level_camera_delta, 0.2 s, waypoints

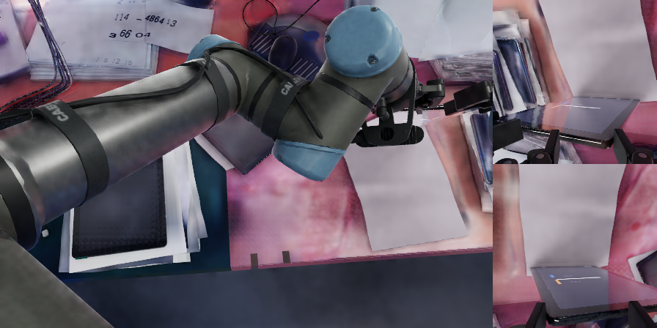R 372 600 420, -35 90 27, -93 -29 -24, 74. L 261 594 415, 45 85 29, -89 42 16, 52. Camera 826, 0 89 46, 100 0 0

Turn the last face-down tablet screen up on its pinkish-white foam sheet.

R497494513500499501499 L502494511500500500499
